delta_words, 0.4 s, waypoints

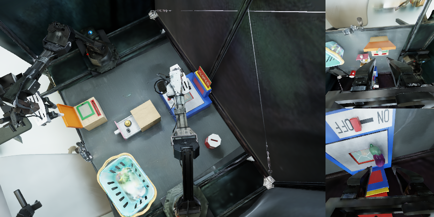R 116 1070 479, 24 94 24, -37 -15 92, 60. L -466 940 281, 21 97 12, -48 0 88, 34. Camera 1193, 0 95 30, 100 0 0

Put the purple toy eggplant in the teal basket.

R right 5 down 21 away 6 cw 1 open 1 L down 1 away 1 tipaway 0 open 1
